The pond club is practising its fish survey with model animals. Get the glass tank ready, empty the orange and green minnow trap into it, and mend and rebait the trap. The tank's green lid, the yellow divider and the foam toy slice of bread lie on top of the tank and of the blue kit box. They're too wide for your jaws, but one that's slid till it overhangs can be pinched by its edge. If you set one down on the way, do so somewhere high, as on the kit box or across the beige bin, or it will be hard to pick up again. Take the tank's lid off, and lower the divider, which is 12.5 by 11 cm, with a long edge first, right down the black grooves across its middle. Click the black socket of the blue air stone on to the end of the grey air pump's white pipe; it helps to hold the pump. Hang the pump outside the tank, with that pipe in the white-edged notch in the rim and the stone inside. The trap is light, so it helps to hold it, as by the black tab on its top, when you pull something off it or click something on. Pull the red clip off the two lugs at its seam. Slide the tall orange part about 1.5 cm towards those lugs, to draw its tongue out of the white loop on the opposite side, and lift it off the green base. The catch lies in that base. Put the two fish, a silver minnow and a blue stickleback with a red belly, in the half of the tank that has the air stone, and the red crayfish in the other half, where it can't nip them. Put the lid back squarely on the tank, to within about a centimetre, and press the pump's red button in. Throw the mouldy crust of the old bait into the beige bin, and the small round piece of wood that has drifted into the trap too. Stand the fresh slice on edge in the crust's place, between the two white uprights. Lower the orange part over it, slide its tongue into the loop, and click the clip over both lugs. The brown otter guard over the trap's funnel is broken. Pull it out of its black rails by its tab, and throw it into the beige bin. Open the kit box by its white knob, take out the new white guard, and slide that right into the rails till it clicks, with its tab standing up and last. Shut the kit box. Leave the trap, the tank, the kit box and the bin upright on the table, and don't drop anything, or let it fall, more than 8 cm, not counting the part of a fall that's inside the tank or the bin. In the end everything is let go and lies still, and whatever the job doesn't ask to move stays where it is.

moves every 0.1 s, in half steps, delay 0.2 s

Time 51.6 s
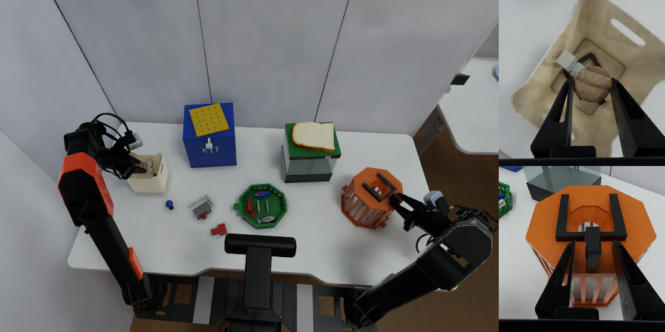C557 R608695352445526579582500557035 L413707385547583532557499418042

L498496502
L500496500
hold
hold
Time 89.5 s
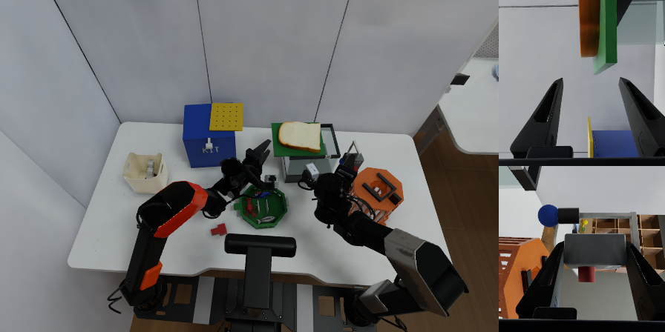C557 R573671369548510587508401507054 L517687394561500579499600501054

R516492499504502490490
R512494499504502494490
R506498500
hold
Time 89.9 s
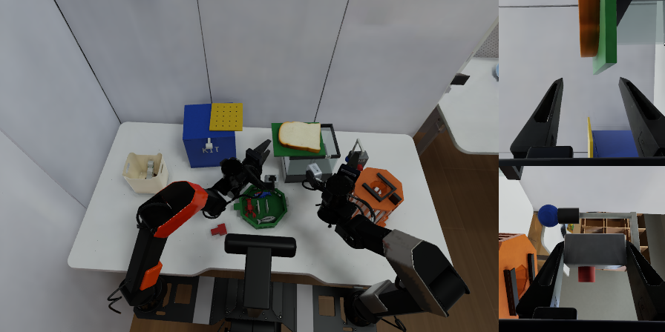C557 R575670369550505587501400505054 L517687394561500579499600501054

hold
hold
L522504501498502500500
L538506504498504500500
L544510502496506500500
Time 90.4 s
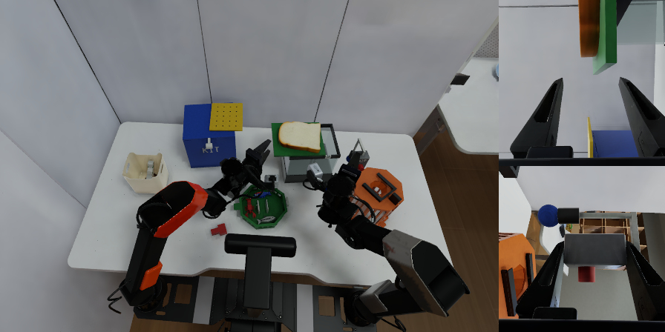C557 R576669369550504586500400504054 L517687394561500580500600501054

L532514500
L526508501
L524504503
L522504503
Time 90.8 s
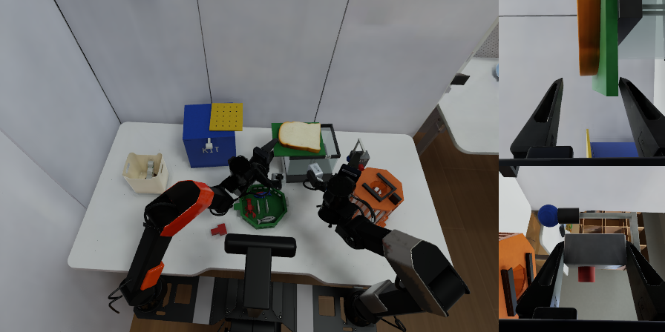C557 R576669369550504586500400504054 L523687396562500578500600500054

L520506503
L518506501
L518504501
L518502501
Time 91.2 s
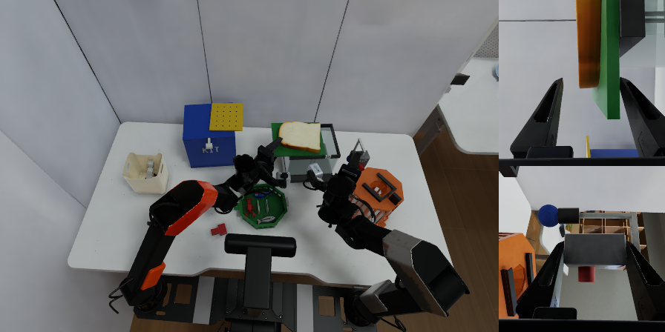C557 R576669369550504586500400504054 L527687397562500578500600500054

L514502501
L510504498500500500460
L506504498500500500460
L504502496500502500460
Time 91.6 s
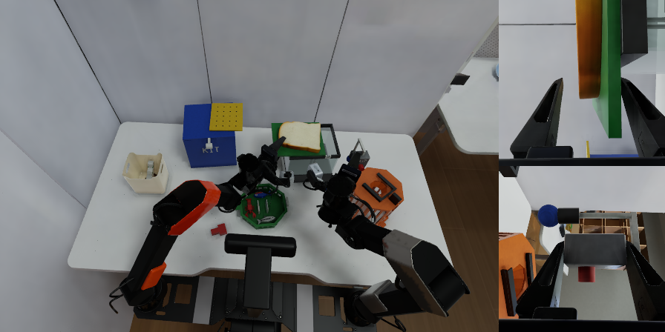C557 R576669369550504586500400504054 L529687397562500578500600500047

L504502496500502500479
L502500498500502500483
L502500498500502500483
L502500498500500500483
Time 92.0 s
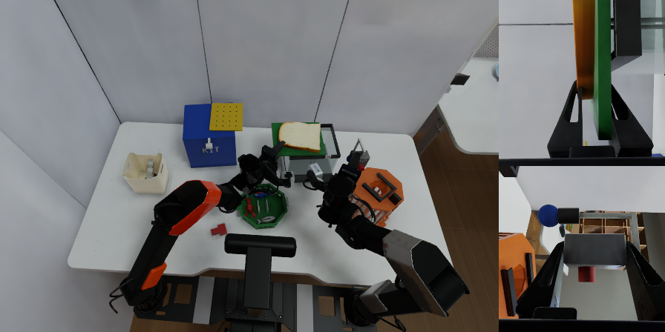C557 R576669369550504586500400504054 L529688397562501579499600499018

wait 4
L478482495
L453462490
L447452491500500502490
L432452495
L422460492506496496490
L413460490508496494490
